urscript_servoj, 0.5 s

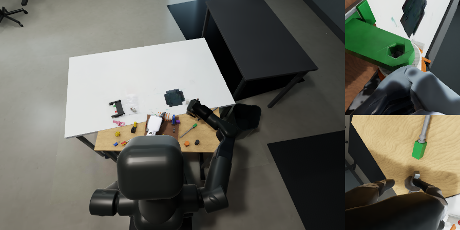R joints -71 -34 63 21 -37 -16 70, 510 -239 79, -27 -60 -75, 54 55 -64, 27, tips -22 106 164, -24 154 181, -27 98 112, -46 102 113, -63 103 107. L joints -22 0 -22 12 85 5 24, 513 -15 92, 55 -69 -47, 48 -20 85, 53, tips 47 100 159, 49 175 163, 42 111 102, 62 113 95, 77 117 89. Camera -27 -37 1125, 47 -3 -88, -4 -100 2
servoj([-1.2319, -0.5950, 1.0982, 0.3736, -0.6390, -0.2769, 1.2174]) # right
rq_move(157) # right
set_thumb([-0.022, 0.106, 0.164]) # right
set_index([-0.024, 0.154, 0.181]) # right
set_middle([-0.027, 0.098, 0.112]) # right
set_ring([-0.046, 0.102, 0.113]) # right
set_little([-0.063, 0.103, 0.107]) # right
servoj([-0.3813, 0.0086, -0.3848, 0.2174, 1.4893, 0.0867, 0.4112]) # left
rq_move(70) # left
set_thumb([0.047, 0.100, 0.159]) # left
set_index([0.049, 0.175, 0.163]) # left
set_middle([0.042, 0.111, 0.102]) # left
set_ring([0.062, 0.113, 0.095]) # left
set_little([0.077, 0.117, 0.089]) # left

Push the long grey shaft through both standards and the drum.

servoj([-1.2895, -0.5406, 1.2567, 0.5020, -0.6238, -0.2626, 1.1376]) # right
rq_move(169) # right
rq_move(243) # left
set_index([0.049, 0.174, 0.163]) # left
